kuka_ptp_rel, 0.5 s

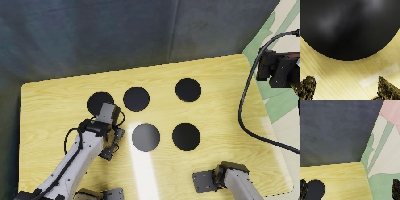R joints -22 62 97 -64 -6 -12, 260 -315 438, 84 -23 -48, -20 -97 12, 93. L joints -24 83 43 -51 0 -79, 192 144 39, -1 0 -100, 82 -57 -1, 69. Camera 67 22 824, 33 -6 -94, -18 -98 0

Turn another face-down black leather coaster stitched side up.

R: GRIP(93.4)
L: PTP_REL {A1 0.13, A2 3.14, A3 -4.04, A4 8.94, A5 -0.09, A6 0.09}
L: GRIP(70.0)
